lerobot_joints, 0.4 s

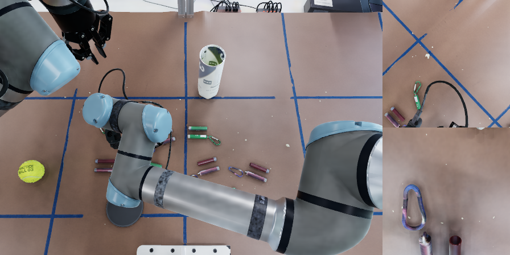R joints 22 -16 48 -99 90 -37, 466 62 16, 14 -40 -91, 95 32 1, 14. L joints -55 -137 -101 -64 -126 -93, 560 196 301, -1 0 -100, 72 -69 0, 22. Camera 186 -20 795, 35 -1 -94, -2 -100 1
{"right_j1.pos": 22.1, "right_j2.pos": -16.1, "right_j3.pos": 47.7, "right_j4.pos": -98.9, "right_j5.pos": 89.9, "right_j6.pos": -37.0, "right_grip.pos": 16, "left_j1.pos": -54.7, "left_j2.pos": -136.8, "left_j3.pos": -100.9, "left_j4.pos": -63.7, "left_j5.pos": -126.0, "left_j6.pos": -92.8, "left_grip.pos": 25}

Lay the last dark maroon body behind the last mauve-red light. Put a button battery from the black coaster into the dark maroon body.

{"right_j1.pos": 22.1, "right_j2.pos": -16.4, "right_j3.pos": 48.4, "right_j4.pos": -99.4, "right_j5.pos": 89.9, "right_j6.pos": -37.0, "right_grip.pos": 17, "left_j1.pos": -54.7, "left_j2.pos": -136.8, "left_j3.pos": -100.9, "left_j4.pos": -63.7, "left_j5.pos": -126.0, "left_j6.pos": -92.8, "left_grip.pos": 26}
